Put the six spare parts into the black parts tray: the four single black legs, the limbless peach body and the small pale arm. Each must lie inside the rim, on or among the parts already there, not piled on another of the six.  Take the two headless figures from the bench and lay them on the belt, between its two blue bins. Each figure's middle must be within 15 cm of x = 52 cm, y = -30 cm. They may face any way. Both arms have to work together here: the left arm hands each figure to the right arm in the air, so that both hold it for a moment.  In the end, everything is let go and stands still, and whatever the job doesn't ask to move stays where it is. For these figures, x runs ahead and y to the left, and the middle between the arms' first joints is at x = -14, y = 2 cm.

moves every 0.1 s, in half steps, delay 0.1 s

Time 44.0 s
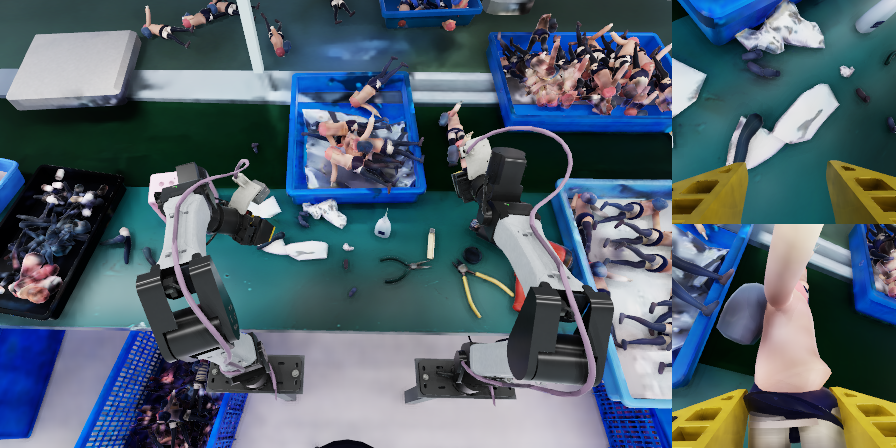C562 R584681385511556582593465512046 L460693347557575533573473437045

R623536577510526522490 L477566512551560522500
R625536580512526521490 L486562511540548516500
R617544588511522518490 L498552512527532509500
R612554595509518518490 L504542511518520503500
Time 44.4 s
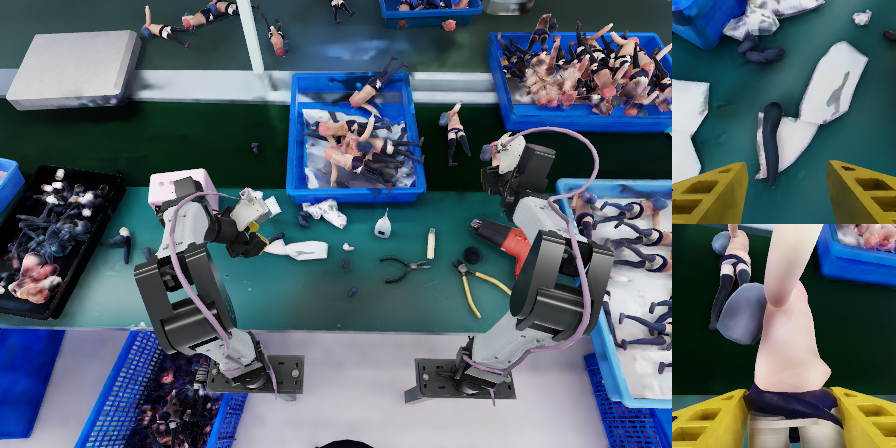C562 R608692394520560578597475494046 L456704347558575533554495416045

R559548617510504512490 L504526509510512500500
R511540633513492507490 L504516509506508499500
R473542617514486503490 L504512509503504496500
R450550598514482503490 L505510505
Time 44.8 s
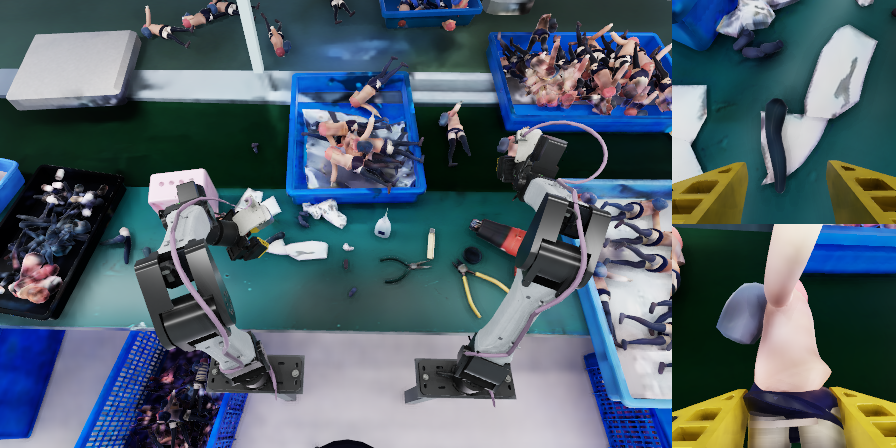C562 R622703411523561576597480487046 L455707347558574534549502413045

R454560558507486504490 L504510503
R471564533506492503490 L504510503
R484546517506496501490 L506508503
R489528514506496501490 L506504503
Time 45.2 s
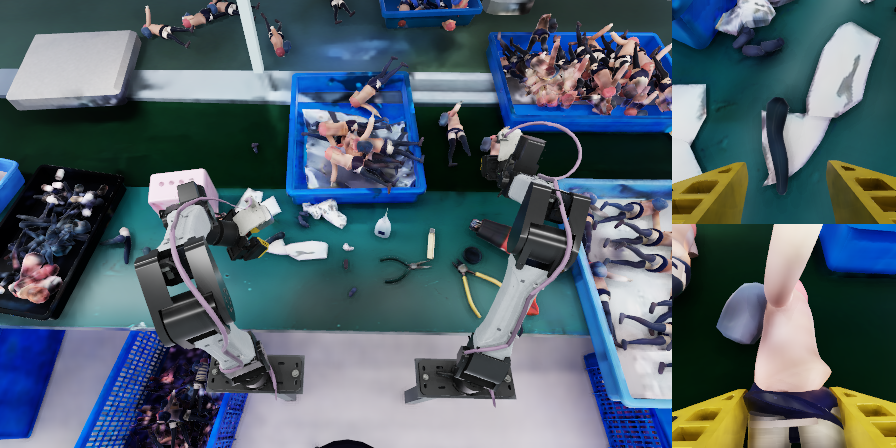C562 R617714418517561577598482492046 L455708348558574533549501413045

R487514512506496501490 L504498503
R488510510506496501490
R486510508504496501490
R486510508
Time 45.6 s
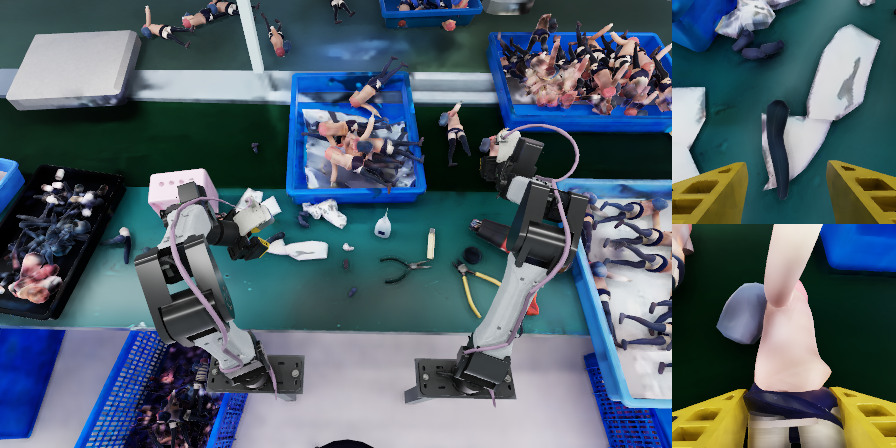C562 R617716419518560578598482492046 L456708348559573533548501412045

R487512506
R487512506
R487512506
R487508504
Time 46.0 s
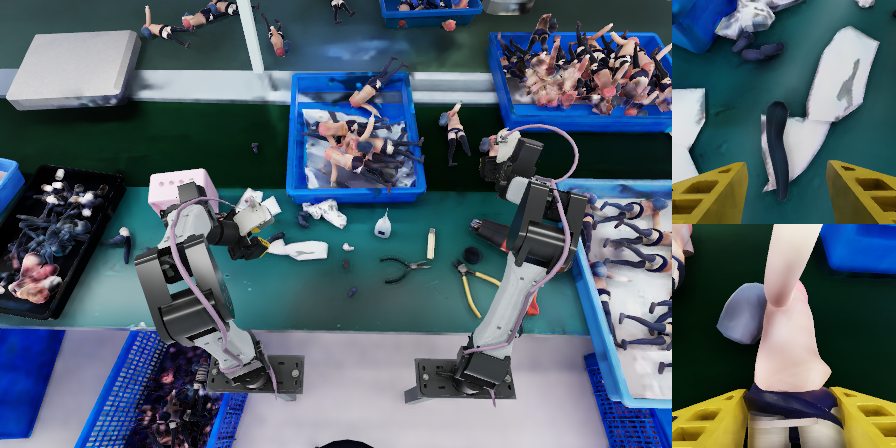C562 R617716420517559579598482492046 L456708348560573533548501412045

R489504502
R494502499
R498502498
R501504496
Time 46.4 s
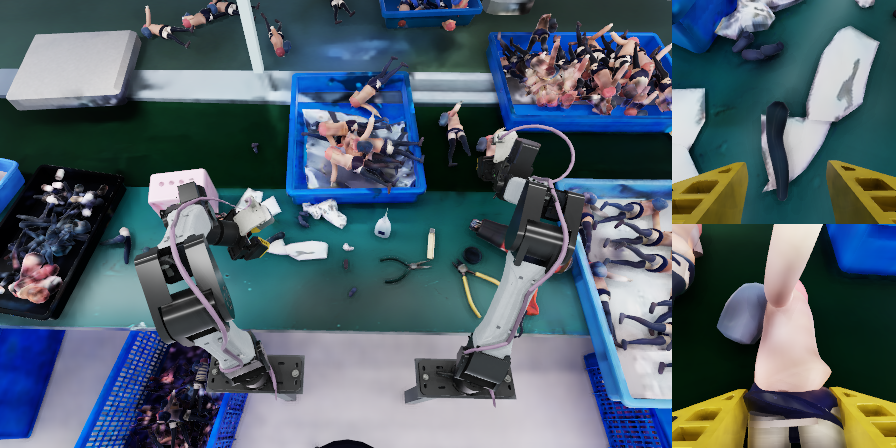C562 R615717420516558580598482493046 L456708348560573533548501412045

hold
hold
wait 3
R502498500500500500522 L505506515504498503500
R502500498500500500522 L508514532506496503500
